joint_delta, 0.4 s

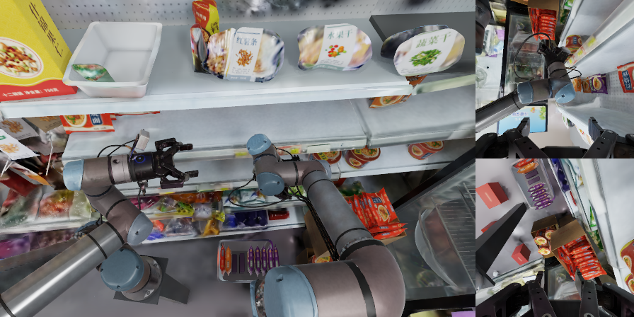R joints 101 -93 123 -108 -119 120, 359 -229 1113, -8 -51 -86, 97 -25 6, 50. L joints 57 -129 144 -185 -125 7, 280 101 1416, 36 -92 -14, 93 37 0, 87. Camera -89 -44 2042, 52 4 -85, 11 -99 3

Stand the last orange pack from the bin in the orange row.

R532635629203680696501 L500500500500500500501
